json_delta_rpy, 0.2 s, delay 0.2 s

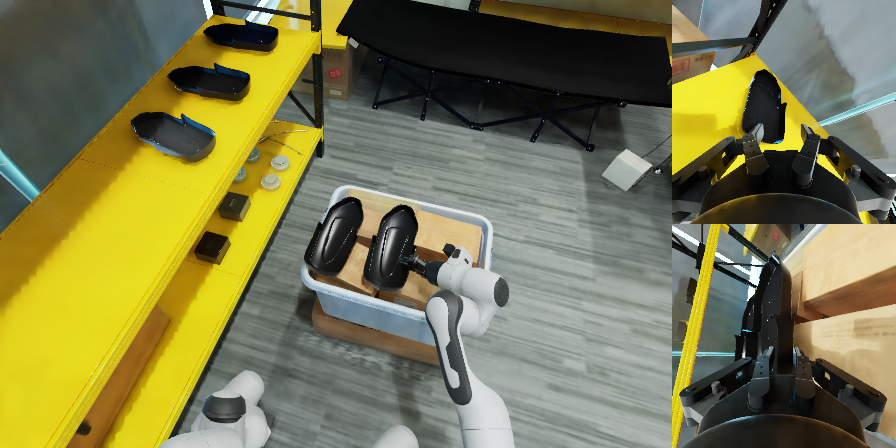R 526 -174 610, 38 69 -61, 2 -67 -74, 29. L -264 539 920, 15 87 -47, 68 25 68, 59. Camera -130 -145 1715, 54 18 -82, 31 -95 0

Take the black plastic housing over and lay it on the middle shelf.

{"right": {"position": {"x": -11.4, "y": 19.7, "z": 35.9}, "rotation": {"roll": 1.1, "pitch": 0.4, "yaw": 3.0}, "grip": 0.00}, "left": {"position": {"x": 53.1, "y": 0.5, "z": 2.4}, "rotation": {"roll": -0.2, "pitch": -0.1, "yaw": -5.4}}}
